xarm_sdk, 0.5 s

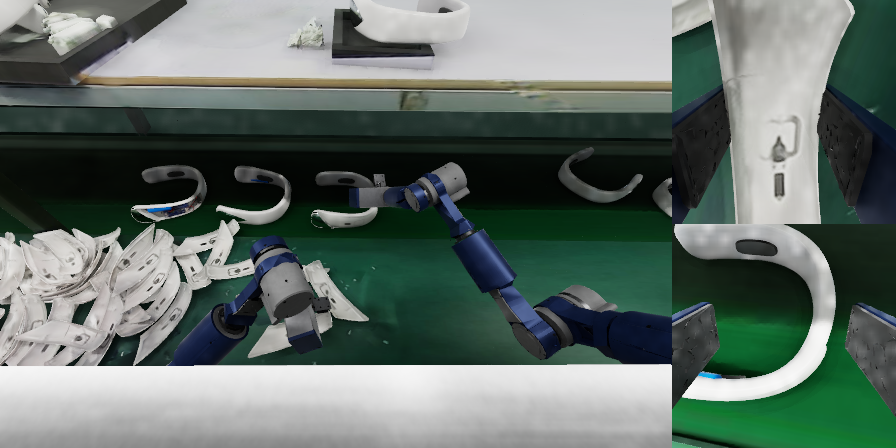R 684 -95 88, 69 15 -70, 13 -99 -9, 71. L 338 54 41, 2 -12 -99, -96 -27 1, 43. Base. Head 0 52. Camera 116 1 676, 62 0 -78, 0 -100 0
right.set_servo_cartesian([684.1, -95.4, 88.4, -173.1, -44.9, 2.7])
right.set_gripper_position(700)
left.set_servo_cartesian([337.7, 54.2, 41.1, 179.2, -6.8, -74.1])
left.set_gripper_position(424)
base.move(0.0, 0.0, 0.0)
head.move(0.0, 51.5)

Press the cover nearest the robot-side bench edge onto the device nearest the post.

right.set_servo_cartesian([619.0, -35.6, 146.2, -143.8, -43.4, -3.0])
right.set_gripper_position(685)
left.set_servo_cartesian([371.5, 76.7, 112.5, 169.0, -19.0, -68.0])
left.set_gripper_position(0)
